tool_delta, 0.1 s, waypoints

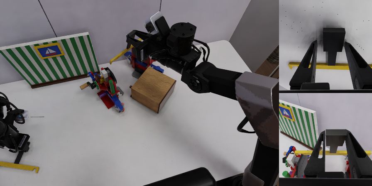R -22 385 446, -73 9 68, 68 2 73, 28. L -421 650 171, -5 100 -6, 99 4 -13, 40. Camera 663, 0 85 52, 100 0 0

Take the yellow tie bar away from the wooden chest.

R498516461503487496473 L499500483499500501501
